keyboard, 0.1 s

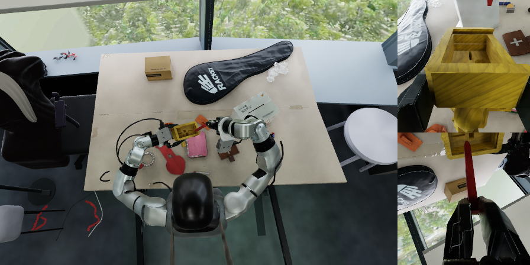R 38 748 299, -55 73 40, -84 -46 -30, 8. L -84 878 306, 86 35 38, 32 23 -92, 62. Camera 1039, 0 94 33, 100 0 0

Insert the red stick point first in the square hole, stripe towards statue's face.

R> a9 r1 w1 i1 q1 l2 x8 L> x41
